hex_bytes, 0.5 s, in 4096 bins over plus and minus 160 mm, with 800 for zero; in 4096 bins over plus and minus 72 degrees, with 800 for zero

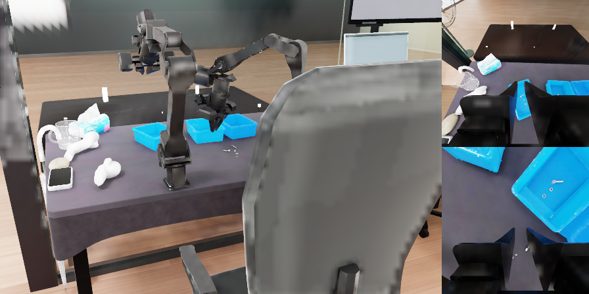R -22 448 1384, -16 99 6, 50 2 87, 20. L -265 242 1385, -29 64 71, 93 1 37, 12. Camera 521, 0 35 94, 100 0 0

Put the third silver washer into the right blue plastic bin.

2745DC90E80E70C666C36800800800800800800DBE
